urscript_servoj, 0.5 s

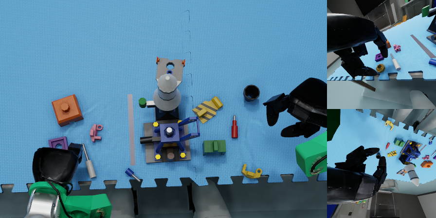R joints -28 -71 24 23 3 -41 26, 285 -210 190, -14 34 -93, 67 72 17, 20, tips -2 69 133, -2 96 131, -43 38 56. L joints -9 71 -46 -15 25 25 9, 246 218 53, 7 12 -99, -90 43 -1, 48, tips 8 -58 135, 6 -111 136, -37 -38 67. Camera 79 29 1040, 29 -2 -96, -7 -100 0
servoj([-0.4917, -1.2329, 0.4152, 0.4021, 0.0472, -0.7070, 0.4492]) # right
rq_move(207) # right
set_thumb([-0.002, 0.069, 0.133]) # right
set_index([-0.002, 0.096, 0.131]) # right
set_middle([-0.043, 0.038, 0.056]) # right
servoj([-0.1577, 1.2306, -0.8014, -0.2656, 0.4346, 0.4298, 0.1582]) # left
rq_move(138) # left
set_thumb([0.008, -0.058, 0.135]) # left
set_index([0.006, -0.111, 0.136]) # left
set_middle([-0.037, -0.038, 0.067]) # left

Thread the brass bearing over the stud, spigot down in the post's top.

rq_move(190) # right
set_thumb([-0.002, 0.070, 0.133]) # right
servoj([-0.1646, 1.2191, -0.8150, -0.1921, 0.4546, 0.3976, 0.1848]) # left
rq_move(122) # left
set_index([0.006, -0.110, 0.136]) # left
